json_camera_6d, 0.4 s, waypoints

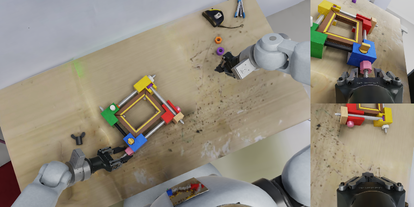R 224 -124 1155, -36 6 93, -55 -82 -17, 0. L -106 188 1202, 74 -18 65, 61 59 -53, 42. Camera 1239, 0 -22 -98
{"right": {"position": [0.224, -0.124, 1.155], "rotation": [-0.750, 0.574, -0.329, -0.552, -0.817, -0.166], "gripper": 0.000}, "left": {"position": [-0.106, 0.188, 1.202], "rotation": [0.286, -0.786, -0.547, 0.606, 0.591, -0.533], "gripper": 0.042}}

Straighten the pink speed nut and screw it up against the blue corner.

{"right": {"position": [0.224, -0.124, 1.155], "rotation": [-0.750, 0.574, -0.329, -0.552, -0.817, -0.166], "gripper": 0.000}, "left": {"position": [-0.107, 0.188, 1.202], "rotation": [0.286, -0.787, -0.547, 0.606, 0.590, -0.533], "gripper": 0.031}}
